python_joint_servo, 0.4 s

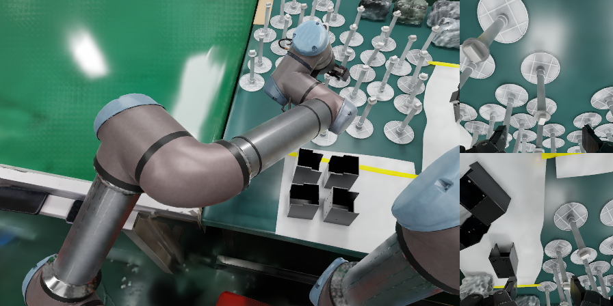R joints 44 -85 117 -156 -73 -22, 566 -588 219, 59 -20 -78, 32 95 0, 65. L joints 44 -43 62 -145 -84 -7, 751 -251 166, 49 -37 -79, 60 80 0, 87. Camera 9 8 880, 53 4 -85, 2 -100 -4
right.servo_j([0.768, -1.486, 2.037, -2.720, -1.281, -0.375])
right.gripper.move(0.065)
left.servo_j([0.762, -0.755, 1.080, -2.538, -1.462, -0.127])
left.gripper.move(0.087)

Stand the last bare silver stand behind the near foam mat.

finish()
